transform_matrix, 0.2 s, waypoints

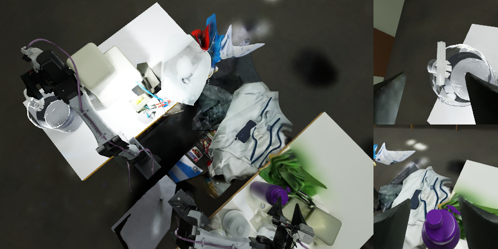R 325 -361 377, 92 39 -7, 39 -92 -3, 65. L -68 611 399, -63 70 -33, 72 37 -59, 80. Camera 153 -1 1256, 12 12 -99, 72 -69 0
right matrix: 0.078 0.387 0.919 0.325 -0.002 -0.921 0.389 -0.361 0.997 -0.032 -0.071 0.377; gripper: 0.065
left matrix: 0.291 0.720 -0.630 -0.068 0.606 0.371 0.704 0.611 0.740 -0.587 -0.328 0.399; gripper: 0.080

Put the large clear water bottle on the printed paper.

right matrix: 0.077 0.388 0.919 0.325 0.000 -0.921 0.389 -0.360 0.997 -0.030 -0.071 0.377; gripper: 0.066
left matrix: 0.309 0.727 -0.613 -0.080 0.626 0.330 0.707 0.622 0.716 -0.602 -0.353 0.380; gripper: 0.071
